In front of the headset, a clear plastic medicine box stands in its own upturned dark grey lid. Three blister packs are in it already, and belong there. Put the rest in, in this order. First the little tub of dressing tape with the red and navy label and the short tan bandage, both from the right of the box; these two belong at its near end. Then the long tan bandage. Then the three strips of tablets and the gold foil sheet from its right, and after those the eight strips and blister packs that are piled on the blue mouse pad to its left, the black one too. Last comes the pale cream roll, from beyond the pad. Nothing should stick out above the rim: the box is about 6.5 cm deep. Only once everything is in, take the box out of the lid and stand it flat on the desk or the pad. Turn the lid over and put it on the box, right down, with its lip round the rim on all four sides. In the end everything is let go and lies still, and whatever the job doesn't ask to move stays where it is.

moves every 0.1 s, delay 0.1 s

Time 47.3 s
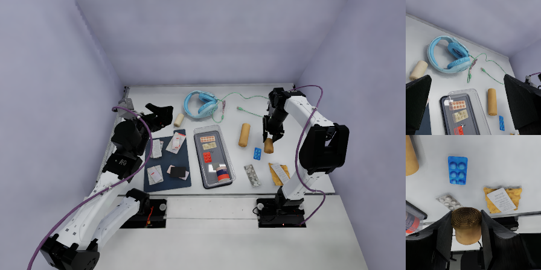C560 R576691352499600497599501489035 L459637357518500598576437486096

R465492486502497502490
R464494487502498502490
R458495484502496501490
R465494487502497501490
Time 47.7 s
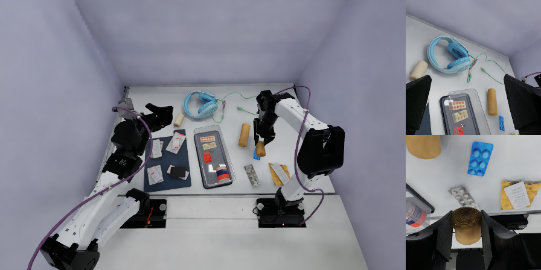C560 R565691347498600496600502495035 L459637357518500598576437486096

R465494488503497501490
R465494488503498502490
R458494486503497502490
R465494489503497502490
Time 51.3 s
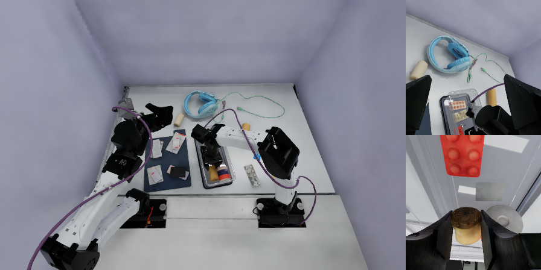C560 R509711324493600496596508526035 L459637357518500598576437486096

R498506499
R499504499
R499504499
R499504499
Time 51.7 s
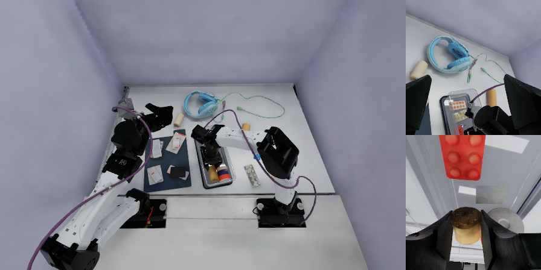C560 R509712325493600496596508526035 L459637357518500598576437486096

R499503499
R499502499
hold
hold
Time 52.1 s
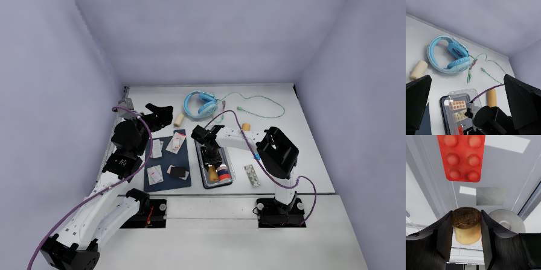C560 R509713325493600497597508525035 L459637357518500598576437486096

hold
hold
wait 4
R502500501500500500514
R503500501500500500514
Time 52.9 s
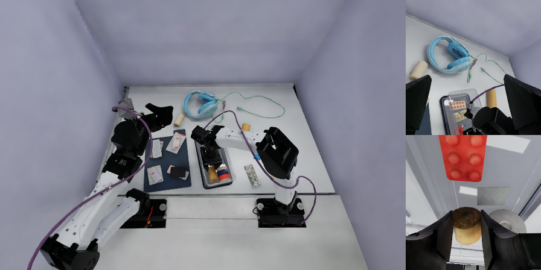C560 R508713324493600497596508525036 L459637357518500598576437486096

R503497501500500500512
R502493502
R501478502
R501464502
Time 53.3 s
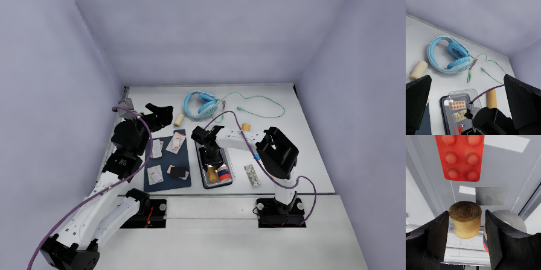C560 R509713324493600496596507525048 L459637357518500598576437486096

R501447503
R501433504
R510431509503502502500
R520434513504503501500
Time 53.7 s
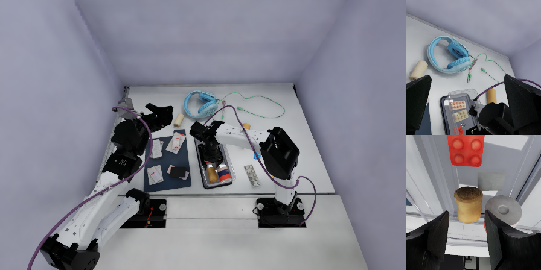C560 R508704325494600496597507525048 L459637357518500598576437486096

R531455521505506499528
R539473530506508497528
R541487537508509497520
R532491528507506498500
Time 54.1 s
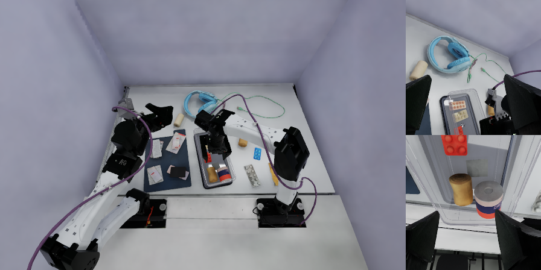C560 R514693331494600500598506519076 L459637357518500598576437486096

R531493527508506498500
R528492531510506500500
R532492538512508500500
R526491534511506501500
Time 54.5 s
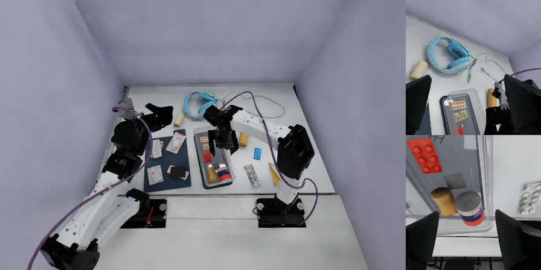C560 R523695338498600504599501511076 L459637357518500598576437486096

R527491536512506501500
R526492536512506501500
R531493540513508500500
R526492534511506500500
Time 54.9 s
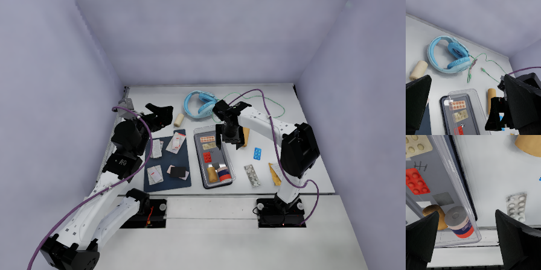C560 R529696345500600509600499504076 L459637357518500598576437486096

R527491536512506500500
R527492536512506500500
R532493541513508500500
R528492535512507500500
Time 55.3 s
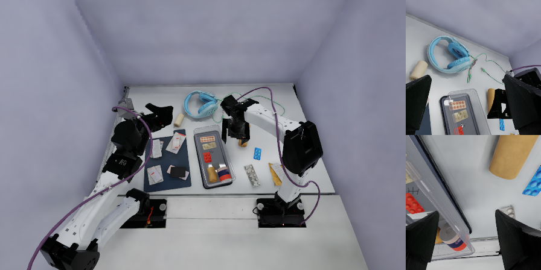C560 R537697354502599515600498496076 L459637357518500598576437486096

R528493536512507499500
R526493535512506498500
R527494535512506498500
R526495534511506498500
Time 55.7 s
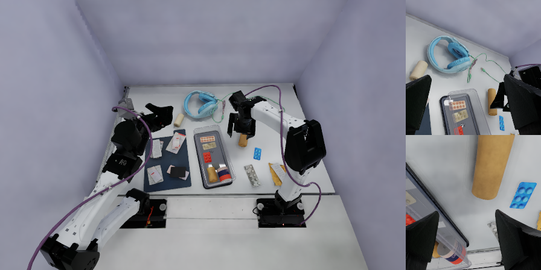C560 R545697364505597523599498486076 L459637357518500598576437486096

R521495527509504498500
R517497523507503499500
R514498521506502499500
R514498520506502499500
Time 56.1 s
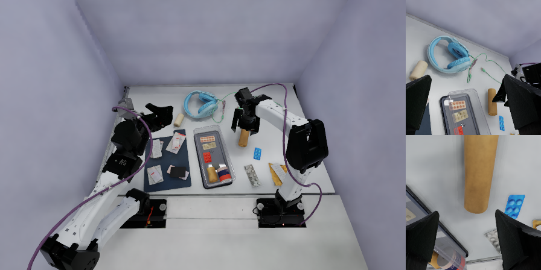C560 R551697370507596528598498481076 L459637357518500598576437486096

R514498519506503498500
R513497519506502498500
R512497518505502498500
R512498518505502499500
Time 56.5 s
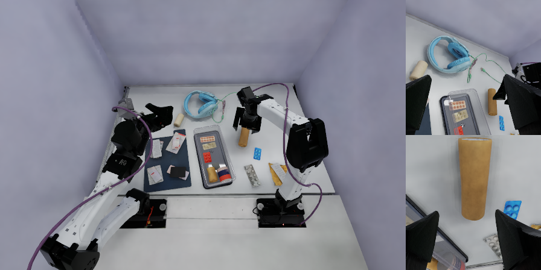C560 R553698372508595530598498479076 L459637357518500598576437486096

R512497518505502499500
R510494517506502499500
R508493515506501499500
R506493513505501499500
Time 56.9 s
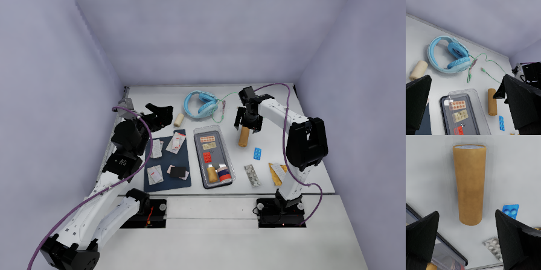C560 R555699374509595530597498477076 L459637357518500598576437486096

R506493512505500499500
R506493512504500499500
R506494512504500499500
R505494511504501499500
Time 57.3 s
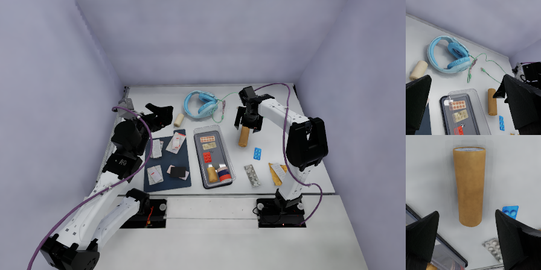C560 R555699375510595531597498477076 L459637357518500598576437486096

R503494509504500500500
R500495507
R499497504
R499497502
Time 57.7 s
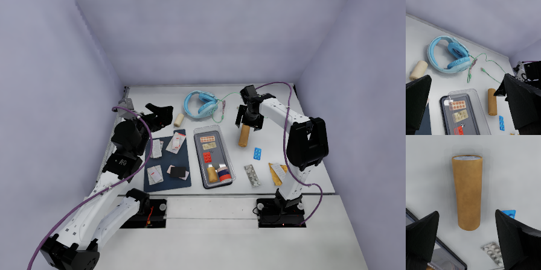C560 R556698377510594534597498477076 L459637357518500598576437486096

R499498500
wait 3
R499508496494501502500
R499516493488501503500
R499525490482501505500
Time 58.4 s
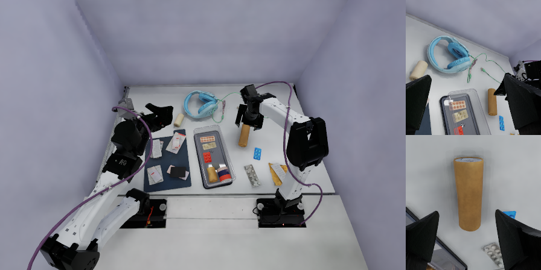C560 R556697378510593534597498477076 L459637357518500598576437486096

R498534483476501507500
R497536479478500506500
R496532479482500505500
R495527482488499504500
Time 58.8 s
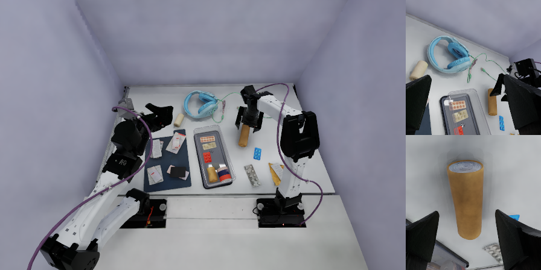C560 R557706378508598520597498475076 L459637357518500598576437486096

R495524486492499504500
R496525487493499503500
R497528488494499502500
R498525488494499502500
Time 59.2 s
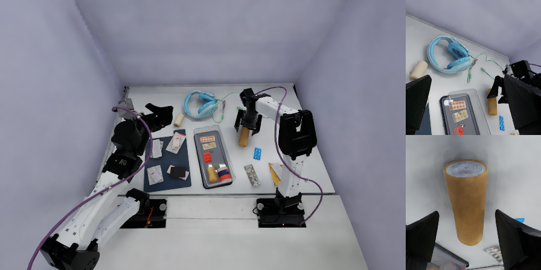C560 R556711377506599516597498475076 L459637357518500598576437486096

R498519489495499502500
R498513489495499502495
R498510490495500502495
R498509488495500502484
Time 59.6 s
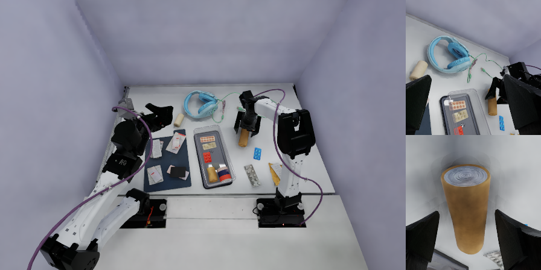C560 R556714377506599516597498475073 L459637357518500598576437486096

R498509488495500502488
R499507489495500501474
R499504492496500501482
R500501495498500500476
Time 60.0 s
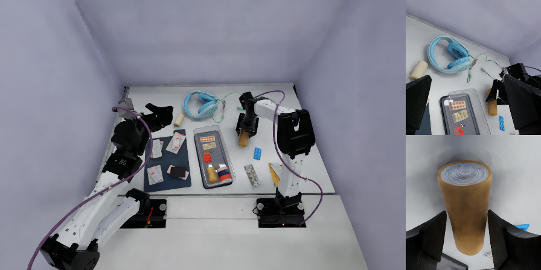C560 R556715375504599513597499476050 L459637357518500598576437486096

R500499496498500500487
R500498496498500500488
R500498496498500500488
R500486496498500500488
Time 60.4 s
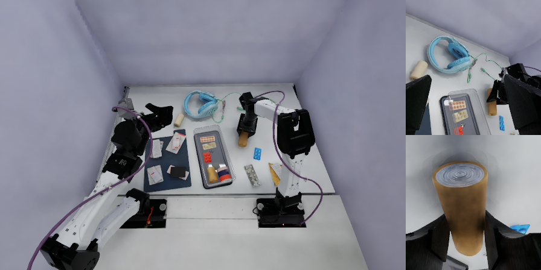C560 R556715375504599513597499476043 L459637357518500598576437486096

R500473496
R500451496
R498431497
R488424490501496499490
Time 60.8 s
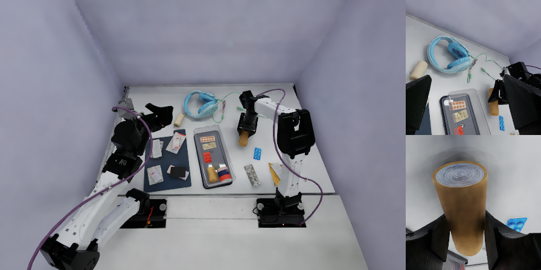C560 R556711374504599511597498476043 L459637357518500598576437486096

R479424478500493498490
R470442465499489496490
R463460459499486494490
R463475458499485493490
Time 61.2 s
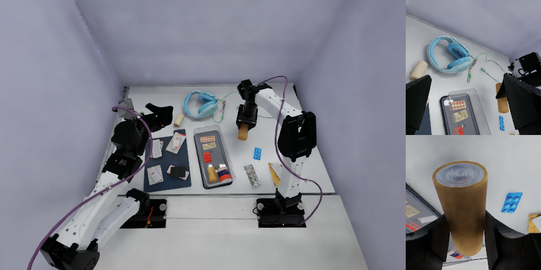C560 R550695372504599512598498483043 L459637357518500598576437486096

R478482470500490494490
R481484473501492493490
R480485473502492493490
R474485469502490493490
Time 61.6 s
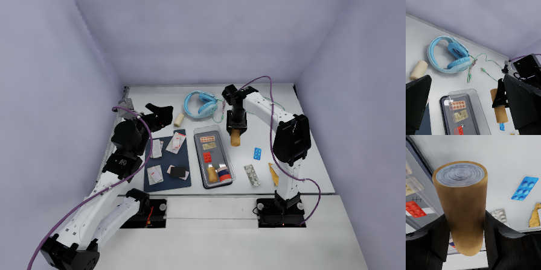C560 R539693363506599510600494497043 L459637357518500598576437486096

R478485474503492494490
R477485473503491494490
R478485475503492494490
R474485472503490493490
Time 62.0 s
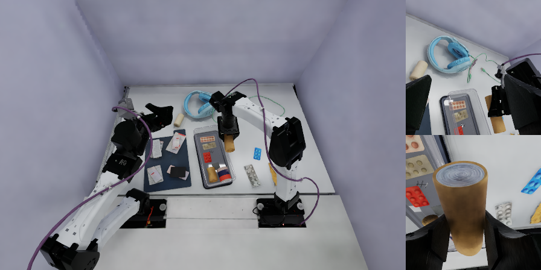C560 R529693355509599511599490509043 L459637357518500598576437486096

R479485478503492494490
R475489478503491494490
R476495478502491493490
R480498481502493493490
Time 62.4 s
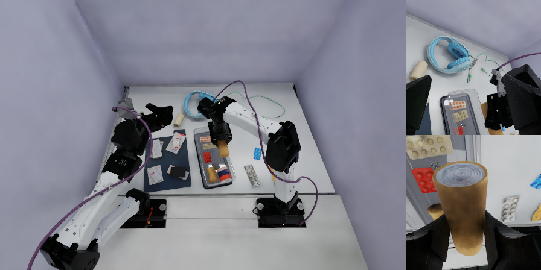C560 R520691348510599514597487521042 L459637357518500598576437486096

R489509486502495494490
R499517492502498496490
R507526497502501496490
R509531499503502497490
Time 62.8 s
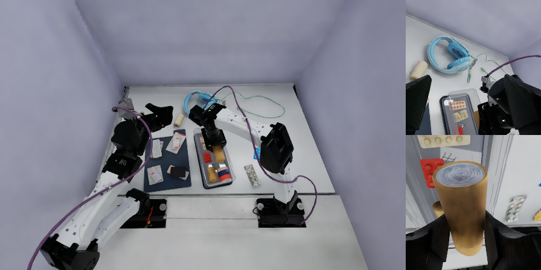C560 R516696343513598513595484528042 L459637357518500598576437486096

R504520503504502499490
R502517503505502500490
R501513503506502501490
R503515501505502500490
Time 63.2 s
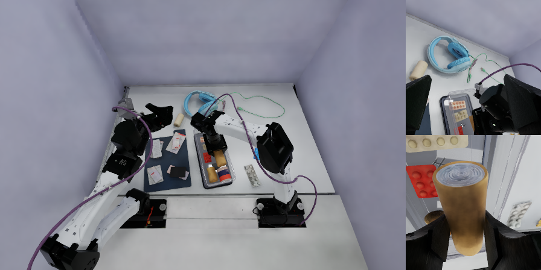C560 R518704341514598512594483528042 L459637357518500598576437486096

R503509500504501499490
R500504502505501500490
R501502501505501500490
R503504500504501499490
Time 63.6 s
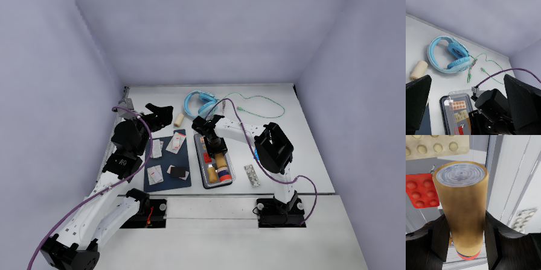C560 R519710341514598513595483528042 L459637357518500598576437486096

R503503499504502499490
R502501500504502500490
R503502499504502499490
R503500499503501499490
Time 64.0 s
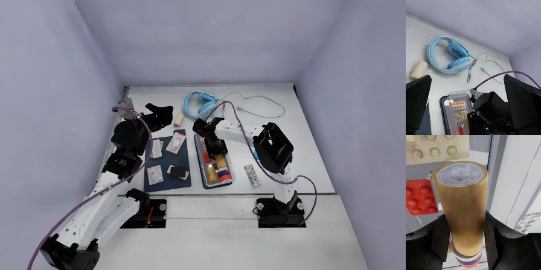C560 R519713340514598513595483527042 L459637357518500598576437486096

R503497499503501499490
R503495500503501499490
R503495500503501499490
R503495500503501499490
R503495499503501499490
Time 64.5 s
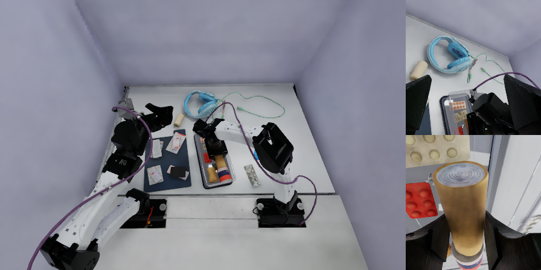C560 R519714340514598514595483527042 L459637357518500598576437486096

R503495500503501498490
R503494500
R502494499
R501495498
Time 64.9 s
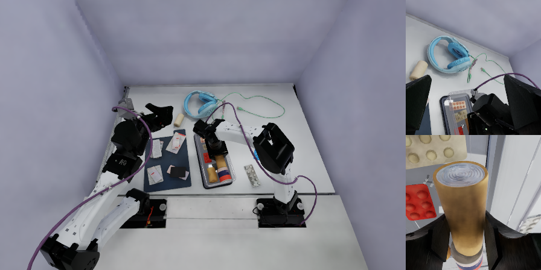C560 R520714341515598516595482525042 L459637357518500598576437486096

R500495498
R499495499
R499496500
R499497500
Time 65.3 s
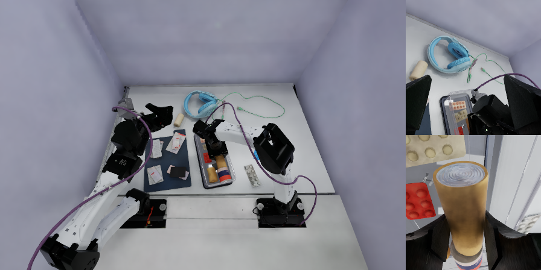C560 R520713340515597517595481525042 L459637357518500598576437486096

R499498500
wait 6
R498499501
hold
R498499501
hold
